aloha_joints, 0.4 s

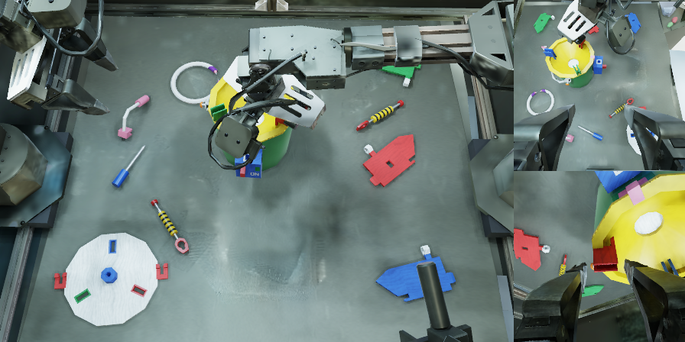R joints -1 25 -19 -13 93 -56, 62 -24 165, 22 -15 -96, 56 83 -1, 38. L joints 1 -46 32 -1 63 0, 4 217 308, 0 -64 -77, -100 0 0, 62. Camera -374 3 836, 44 2 -90, 3 -100 -1
[0.017, -0.797, 0.559, -0.013, 1.107, 0.005, 0.98, -0.024, 0.434, -0.339, -0.227, 1.616, -0.978, 0.59]

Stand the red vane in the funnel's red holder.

[0.017, -0.797, 0.559, -0.013, 1.107, 0.005, 1.00, 0.011, 0.290, -0.200, -0.262, 1.571, -1.145, 0.51]
